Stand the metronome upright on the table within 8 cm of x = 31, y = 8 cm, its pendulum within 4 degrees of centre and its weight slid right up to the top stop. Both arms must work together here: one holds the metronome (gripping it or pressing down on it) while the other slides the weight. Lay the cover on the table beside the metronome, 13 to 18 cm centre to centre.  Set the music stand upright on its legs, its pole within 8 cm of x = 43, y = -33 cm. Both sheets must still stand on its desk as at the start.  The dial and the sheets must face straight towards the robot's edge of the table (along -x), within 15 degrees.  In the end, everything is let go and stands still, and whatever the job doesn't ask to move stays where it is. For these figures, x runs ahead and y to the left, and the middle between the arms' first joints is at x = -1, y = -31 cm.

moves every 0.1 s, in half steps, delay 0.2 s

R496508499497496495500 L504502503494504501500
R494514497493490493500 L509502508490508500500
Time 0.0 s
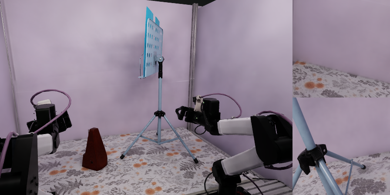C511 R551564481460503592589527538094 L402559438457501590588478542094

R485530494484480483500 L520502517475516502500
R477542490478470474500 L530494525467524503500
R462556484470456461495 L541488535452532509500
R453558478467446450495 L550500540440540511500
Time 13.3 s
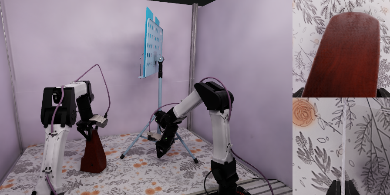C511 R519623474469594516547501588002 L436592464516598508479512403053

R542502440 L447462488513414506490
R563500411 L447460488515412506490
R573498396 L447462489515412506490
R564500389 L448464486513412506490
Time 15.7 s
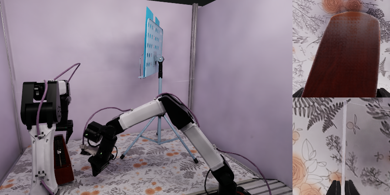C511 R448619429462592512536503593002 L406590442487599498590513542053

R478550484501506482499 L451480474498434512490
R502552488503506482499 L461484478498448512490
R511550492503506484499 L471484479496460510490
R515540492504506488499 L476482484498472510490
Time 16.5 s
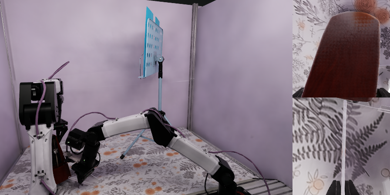C511 R433626426465593511536502593002 L399588438487599492560514578053

R511526496505504493499 L479482493498492510490
R511526496505504493525 L479484491498492510490
R511526496505504493525 L483490491498494510490
R511526494503504492519 L489496492497498508490
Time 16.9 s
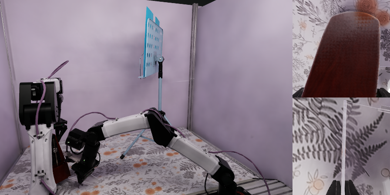C511 R433626426465593512537502593005 L398587438486599492558514580053

R511524494501504492500 L495498495
R509520497501502494500
R508512501
R506502503
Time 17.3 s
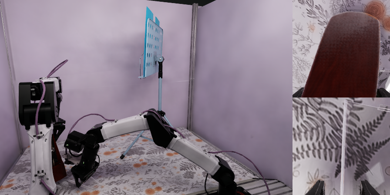C511 R433628425467593514538500593026 L396586437483598490556518581053

R504496503
R502486502
R502478502
R502454500
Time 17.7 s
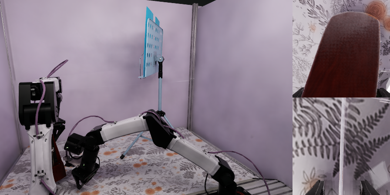C511 R434629425469594514538499592026 L396586437483598490556518581053

R504432501
R498404500501500508500
R494388499500500514500
R488390498501500531500
R476378496503502547500
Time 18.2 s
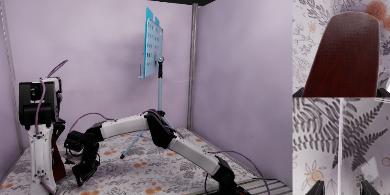C511 R435626425471595514538498592026 L396586437483598490556518581053

R459374493506504574500
R426372494507504598500
R406382493510508613500
R391386495511510619500
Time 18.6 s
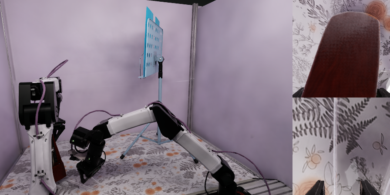C511 R439622424462591515540501592026 L396586437483598490556518581053

R389378496515516620500
R395362499519520621500
R405338501533526613505
R417332501544530604505
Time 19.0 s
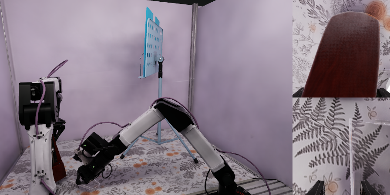C511 R432622422432570522541512590026 L396586437483598490556518581053

R432346505556536582505
R452374509563540561500
R458394524558538542500
R454388533551534536500
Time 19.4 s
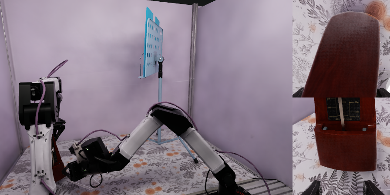C511 R421609420414532541546512588032 L396586437483598490556518581053

R455394541536528530500
R457410542524520524500
R466434533516514517500
R475452528510508512500
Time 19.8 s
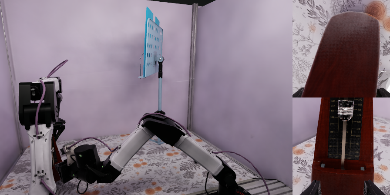C511 R414602423419512557557499582032 L396586437483598490556518581053

R484462524507506509500
R489464518505504509500
R491466517505502509500
R492466515505502509500
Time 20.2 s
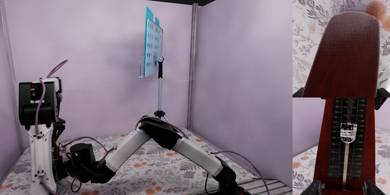C511 R411599424420507560560497580032 L396586437483598491556518581053

R492466515505502507500
R492466515505502509500
R492468513505500509500
R496478510503500507500
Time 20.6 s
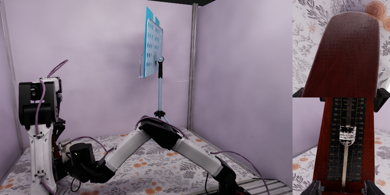C511 R410598425420506560560497580032 L396586437483598491556518581053

R498488502
R499494496
R497496495
R497498495
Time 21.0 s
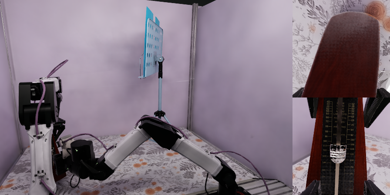C511 R410595427421503562562497579032 L396586437483598491556518581053

R499500496
R499500496
R501502496
R501502496
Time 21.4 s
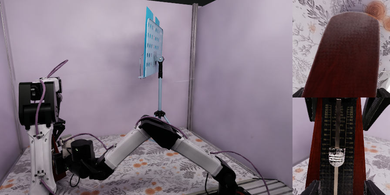C511 R410594428421503562562498579032 L396586437483598490556518581052

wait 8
R496500499
R492496501498500500500
R483490505496500501500
R474484510493500503500
R467486515493500503500
R466496521492500501500
R471510528494502497500
R473518528495502493500
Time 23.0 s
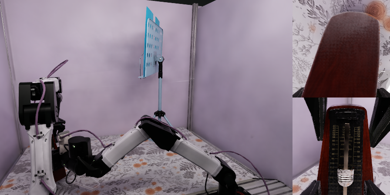C511 R406590427421500561561502579032 L396586437483598490556518581052

R481520529497502493500
R486518526497502493500
R493514521497502493500
R493510517
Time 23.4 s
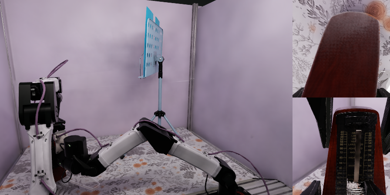C511 R402590428420501561560503580032 L396586437483598490556518581052

R495506515
R497506516
R498508514498502498495
R498508514498502498495
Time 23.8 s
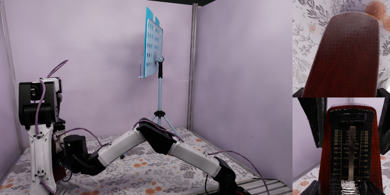C511 R402591430421502561561502579032 L396586437483598490556518581052

R498506512498502498495
R499506508498500498495
R499504506498500498495
R500502502500500500495
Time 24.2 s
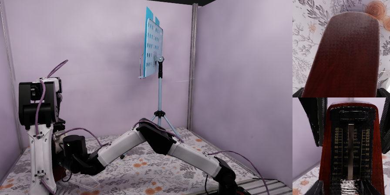C511 R401592430421503561561502579026 L396586437483598490556518581052

R500498500500500500495
R500496498500500502495
R500496500500500502495
R500496500500500502495
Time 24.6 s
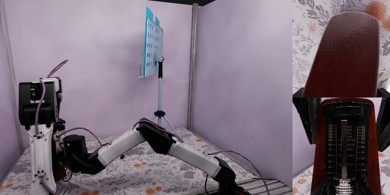C511 R402592431421504561561502579020 L396586437483598490556518581052

R500496500500500502495
R500496500502500502495
hold
hold
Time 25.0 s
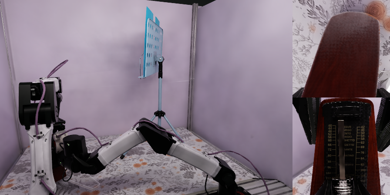C511 R402592431421504561561502579015 L396586437483598490556518581052

R500496500500500502508
hold
R500494500
R500490500
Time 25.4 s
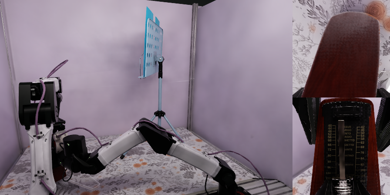C511 R402592431421504561561502579015 L396586437483598490556518581052

R500480502
R502470502
R502460502
R502452500
R502444500
R502436500
R504430503
R504426501
